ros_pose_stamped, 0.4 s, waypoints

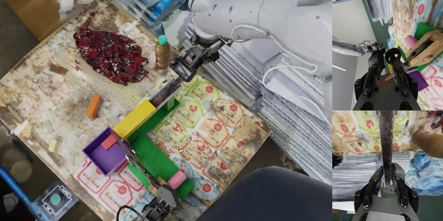R 488 -350 140, 0 0 -100, 100 8 0, 20. L 253 -29 144, 18 -95 -24, 10 26 -96, 11. Camera 205 23 998, 25 -21 -95, -64 -77 0
right_pose: {position: {x: 0.4878, y: -0.3497, z: 0.1404}, orientation: {x: -0.679, y: -0.734, z: -0.002, w: 0.001}}
right_gripper: {position: 0.0202}
left_pose: {position: {x: 0.2527, y: -0.0287, z: 0.1443}, orientation: {x: -0.018, y: 0.788, z: -0.607, w: 0.102}}
left_gripper: {position: 0.0114}

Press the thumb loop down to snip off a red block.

right_pose: {position: {x: 0.4874, y: -0.3499, z: 0.1402}, orientation: {x: -0.678, y: -0.735, z: -0.007, w: -0.003}}
right_gripper: {position: 0.0000}
left_pose: {position: {x: 0.2535, y: -0.0292, z: 0.1449}, orientation: {x: -0.021, y: 0.787, z: -0.607, w: 0.106}}
left_gripper: {position: 0.0127}
